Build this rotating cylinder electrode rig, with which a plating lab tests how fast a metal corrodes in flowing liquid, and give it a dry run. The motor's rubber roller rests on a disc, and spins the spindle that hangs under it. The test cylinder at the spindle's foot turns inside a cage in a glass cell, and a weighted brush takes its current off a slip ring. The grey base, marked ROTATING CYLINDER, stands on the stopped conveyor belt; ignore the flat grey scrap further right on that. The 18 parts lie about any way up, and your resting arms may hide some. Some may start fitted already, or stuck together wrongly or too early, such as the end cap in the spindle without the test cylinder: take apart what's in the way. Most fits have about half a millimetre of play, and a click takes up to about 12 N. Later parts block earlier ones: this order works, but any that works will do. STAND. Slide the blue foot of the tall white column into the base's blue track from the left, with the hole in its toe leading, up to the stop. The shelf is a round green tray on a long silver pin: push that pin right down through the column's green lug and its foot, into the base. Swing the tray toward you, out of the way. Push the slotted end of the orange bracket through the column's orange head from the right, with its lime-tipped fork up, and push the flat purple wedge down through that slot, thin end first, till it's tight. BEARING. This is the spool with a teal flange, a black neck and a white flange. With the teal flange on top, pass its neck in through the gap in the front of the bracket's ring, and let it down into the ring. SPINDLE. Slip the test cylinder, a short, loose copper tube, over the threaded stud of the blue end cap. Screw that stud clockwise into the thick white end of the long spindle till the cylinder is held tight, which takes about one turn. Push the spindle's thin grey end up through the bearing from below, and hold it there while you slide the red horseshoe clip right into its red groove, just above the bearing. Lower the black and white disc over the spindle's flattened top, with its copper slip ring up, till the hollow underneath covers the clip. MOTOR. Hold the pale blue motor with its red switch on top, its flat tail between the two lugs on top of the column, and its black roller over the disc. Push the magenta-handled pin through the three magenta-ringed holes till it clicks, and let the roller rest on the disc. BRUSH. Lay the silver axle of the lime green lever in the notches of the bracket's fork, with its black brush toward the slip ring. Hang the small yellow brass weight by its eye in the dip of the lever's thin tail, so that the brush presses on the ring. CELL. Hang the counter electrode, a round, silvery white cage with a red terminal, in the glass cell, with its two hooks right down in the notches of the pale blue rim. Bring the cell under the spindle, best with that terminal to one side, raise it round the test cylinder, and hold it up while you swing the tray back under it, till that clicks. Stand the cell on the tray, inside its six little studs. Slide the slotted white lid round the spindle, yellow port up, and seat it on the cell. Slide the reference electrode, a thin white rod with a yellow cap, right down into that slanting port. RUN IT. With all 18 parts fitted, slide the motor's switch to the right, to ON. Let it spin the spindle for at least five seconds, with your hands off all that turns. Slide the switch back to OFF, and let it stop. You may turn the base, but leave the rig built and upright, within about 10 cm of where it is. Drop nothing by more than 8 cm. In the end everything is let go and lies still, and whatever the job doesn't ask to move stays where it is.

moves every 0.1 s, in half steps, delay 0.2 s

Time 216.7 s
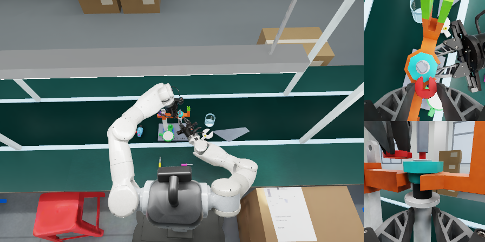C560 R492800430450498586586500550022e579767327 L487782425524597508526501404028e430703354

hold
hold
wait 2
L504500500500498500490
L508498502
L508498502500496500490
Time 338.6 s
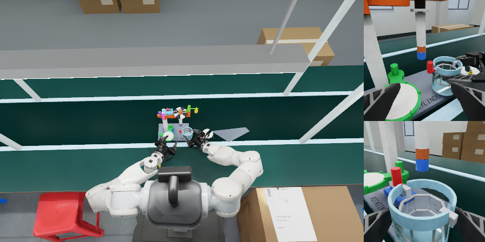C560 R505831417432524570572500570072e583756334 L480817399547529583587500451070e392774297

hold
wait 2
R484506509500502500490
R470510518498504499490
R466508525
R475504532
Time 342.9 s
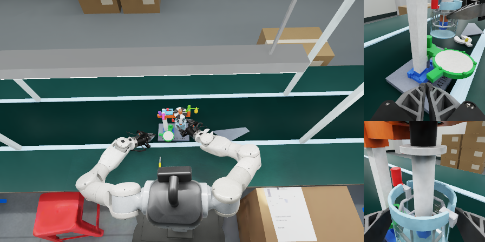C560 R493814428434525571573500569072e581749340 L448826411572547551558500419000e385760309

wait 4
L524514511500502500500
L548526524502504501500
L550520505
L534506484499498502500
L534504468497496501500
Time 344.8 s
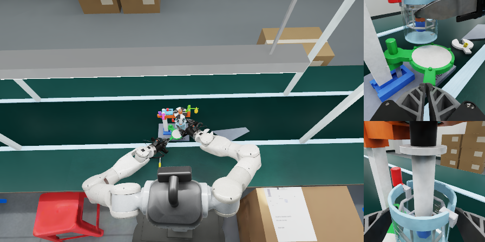C560 R493814428434525571573500569072e581749340 L476830403560547565573501432000e390768307

L549500507500488500500
L546500512500486500500
L542502514500486500500
L531504515499488502500e531514519
L521504512497490501500e522508519
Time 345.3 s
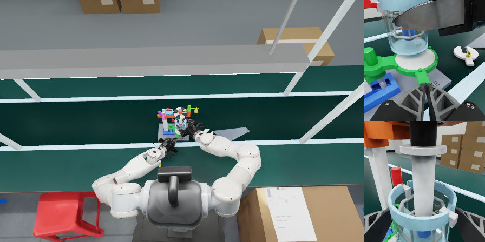C560 R493814428434525571573500569072e581749340 L488829406552547572581500442000e399775309

L514500512499494502500
L512500511500494500500
L509502512
L510502510500494500500
L502500508
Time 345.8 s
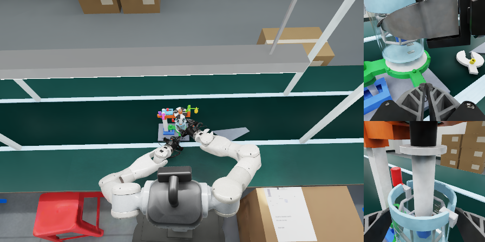C560 R493814428434525571573500569072e581749340 L493830408547547574584499446000e404778312

hold
L495500502
L495502502
L496500503
hold
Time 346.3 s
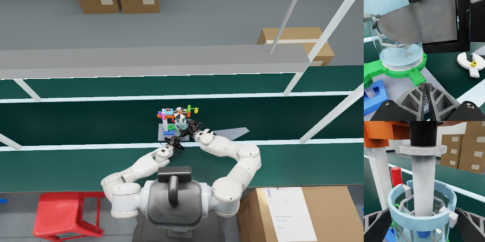C560 R493814428434525571573500569072e581749340 L494830409546547575585500448000e406779312

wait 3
L494494483
L489486466499498502500
L489484457
L494480458500498500500
L496488475
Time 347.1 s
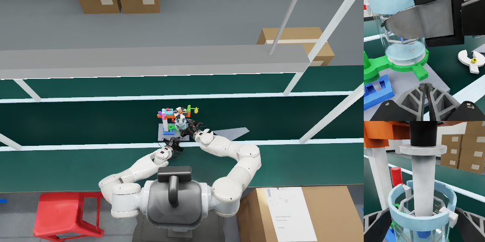C560 R493814428434525571573500569072e581749340 L491828404544548576586501449000e403778310

L503494490
hold
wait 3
R502502501502500501490
R503504499503500504490
R501512498
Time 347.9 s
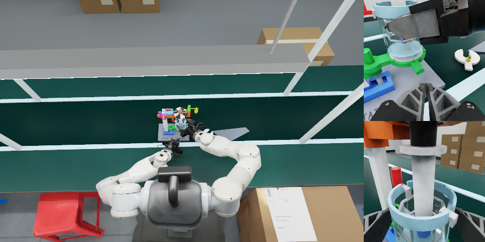C560 R493814428434524571573500568072e581750340 L491827401543549576587501450000e401778308

R498514499
R498508499
hold
hold
hold
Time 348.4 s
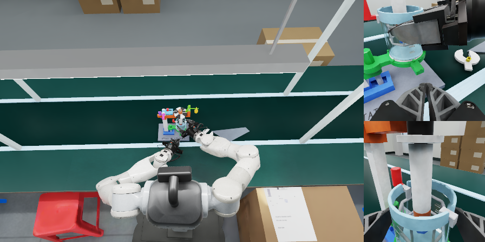C560 R493816428433523571573501568072e580751339 L491827401543548576587501450000e401778308

R496502500501500498490
R496504500499500497490
R497504498
hold
hold
hold
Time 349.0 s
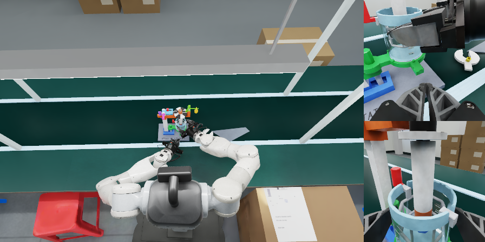C560 R493816428434524571573500568072e580751340 L491827401543548576587501450000e401778308

R498500499500500500514
R498500499500500500512
R498500499500500500510
hold
hold
hold
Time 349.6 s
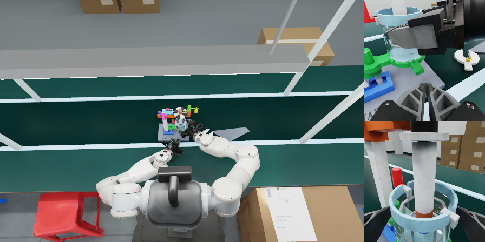C560 R493816428434524571573500568082e580751340 L491827401543548576587501450000e400777308

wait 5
L496500495502508505514
L494502490502516508506
L489504487504524514500
L488504484504528518500
L481504480505536523505
L480504475508544527506
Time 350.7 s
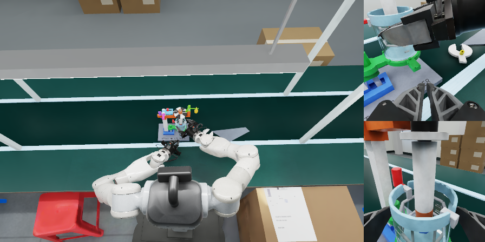C560 R493816428434524571573500568082e580751340 L489827398551551570577509437003e395772309

L473508474507546529506
L476508473507546529500
L475506475507544529506
L475506475507546529500
L477504476508546527506e483452527
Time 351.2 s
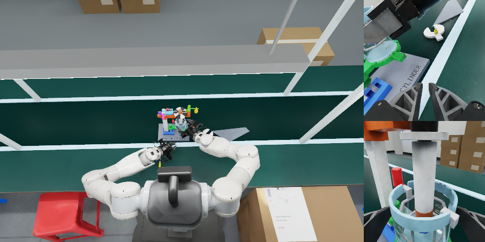C560 R493816428434524571573500568082e580751340 L483829391562562548540529413011e387760313

L473506478508544527500e487454527
L471508477509546530505
L471508477507546529500
L474506477508546527505
L473506478508544527500
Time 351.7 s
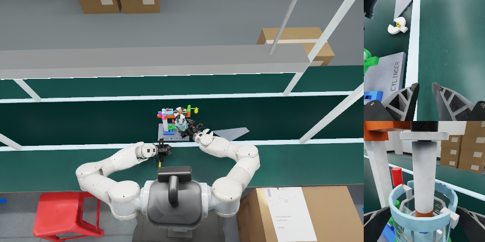C560 R493816428434524571573500568082e580751340 L477831383560576525490539408019e384750319

L472508476507544529506
L474506477507546529500
L476506477508546527506
L476506477508546527500
L476506473508546527505
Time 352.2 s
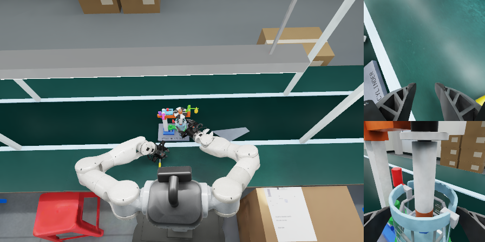C560 R493816428434524571573500568082e580751340 L470833376546589508444536425028e384745324

L478504474508548527500
L478506474507546529500e513476530
L477504476507546529500e516476529
L475504475508548527500
L477506476506546526500
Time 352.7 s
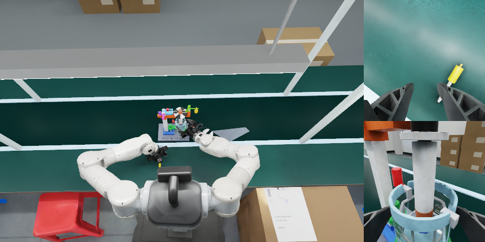C560 R493816428434524571573500568082e580751340 L463834369522598499411520459032e387741330

L481506476505540523500
L483504481504536521500
L487502486503526515500
L493500492504516509500
L496500495502508505500
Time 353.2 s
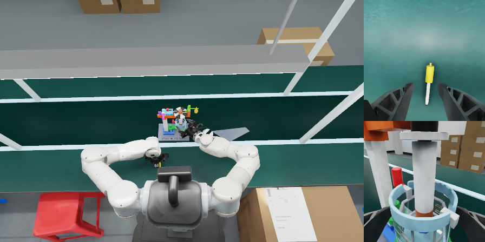C560 R493816428434524571573500568082e580751340 L458836364502600499400502493032e390738334

hold
hold
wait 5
L501528503
L502554505503500499500
L497554501
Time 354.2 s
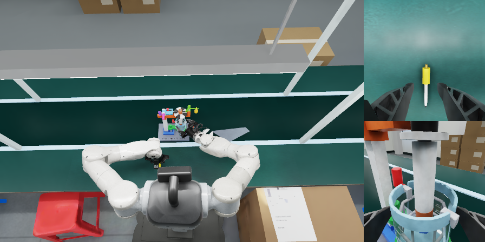C560 R493816428434524571573500568082e580751340 L458837364500600500400500497032e391739335

L497538501
L499530502
L500528500
L500516500500498500468
L500504500500498500468
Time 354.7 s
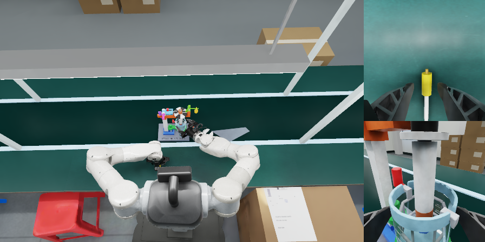C560 R493816428434524571573500568082e580751340 L457848364500600501400500497032e394743336

L500500500500500500482
L500500500500500500489
L500500500500500500489
L500500500500500500489
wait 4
R520494481 L500470500
R537486461 L502440501
R556492453496512500500 L512428516494484483490
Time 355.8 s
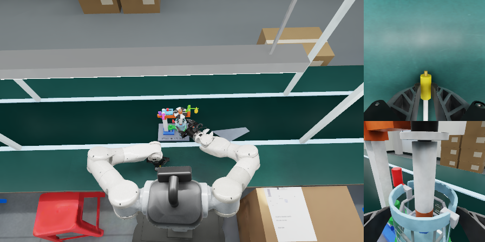C560 R493816426433524571573500569082e582750338 L457846364499600500400499496012e393743335

R557496451493522501500 L516434525485470469490
R547516457488536500500 L511452538483464465490
R541530468484548500500 L512468541482462463490
R526536473483550502491 L509478542482458463490
R524534481483550502491 L509480542481458464490
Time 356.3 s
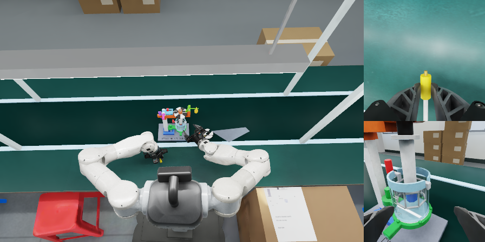C560 R508818417455530584589504546082e589749332 L461832370526596490407522471012e387738331

R523536483483548502486 L510480540479460463490
R525536484484550500490 L509480542480460462490
R525536484484550500485 L506482542481460464490
R526536487485550503490e452546503 L507482541481460464490
R529538489486552501486e449548501 L507480541480458462490
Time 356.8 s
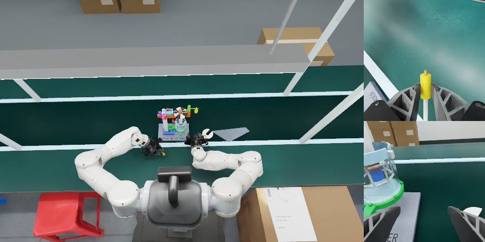C560 R516828412497544590600507499060e581758334 L465826379561579489436540435012e385740327

R531540485484554500490 L505482540479458463490e500510496
R530538487484552500489 L507482541479460463490e502510497
R532536488486552501493 L508482539481462464490
R528532490487546502500 L509484537481460464490
R524528490488540500500 L511480538479460463490
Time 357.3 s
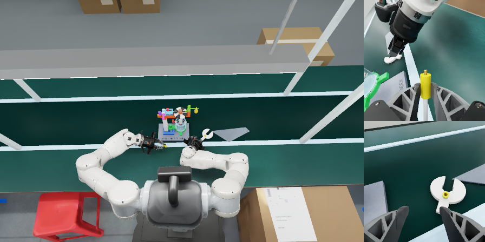C560 R524837408538555574588504453041e567768335 L468820389586551504480540411012e385744325

R519520495491530500500 L509480537480460462490
R514514496494522499500e448590407 L509480537480460462490
R509506496497512498500e458586406 L510482535479462463490
R517522477493514501500e473556430 L511480538480462462490
R518518485495508502500 L509482533482466467490
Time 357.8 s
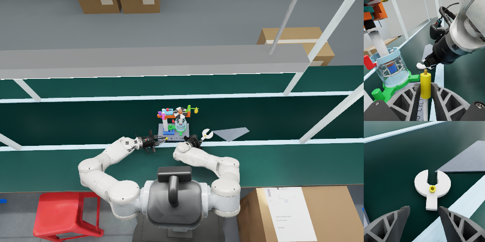C560 R526840409551559563577501436040e557776331 L471814400592523531527521406012e386750322

L509488525485472473490
L508488518490480481490
L508492511493486484490
Re494510485 L503494506498492492490
Re494510485 L503498499
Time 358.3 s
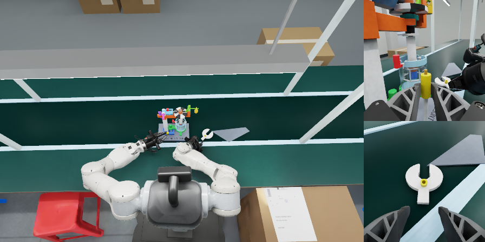C560 R528842407553560560575500433040e554782324 L472811406586507551551501414012e387755320

R499504497
hold
R501496503
hold
hold
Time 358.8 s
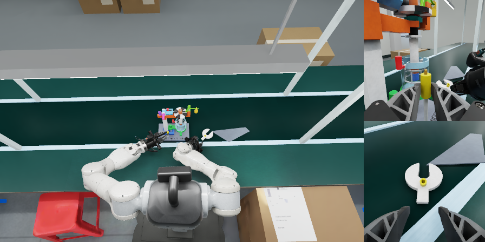C560 R528842407553560559575500433040e554783322 L472811406586506551551500414012e387756320

hold
hold
hold
R511516517503502499500
R523532533504506497500
R529530530502506497500
